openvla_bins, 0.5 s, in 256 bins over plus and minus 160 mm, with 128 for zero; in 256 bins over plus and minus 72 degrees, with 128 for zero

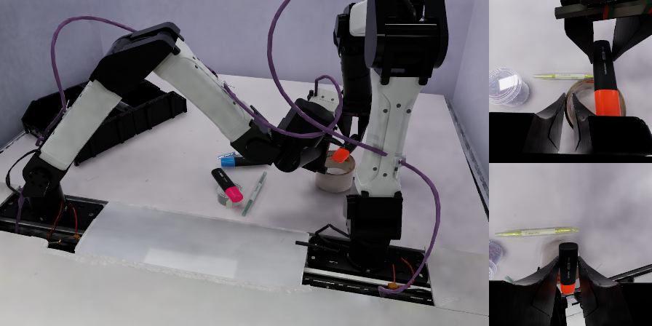R 241 -57 938, 22 74 63, 83 20 -52, 25. L 169 -21 931, 53 -22 82, 83 33 -45, 9. Camera 571, 0 -82 -57

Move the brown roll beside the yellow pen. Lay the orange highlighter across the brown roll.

117 132 114 131 128 128 0 128 128 128 128 128 128 0
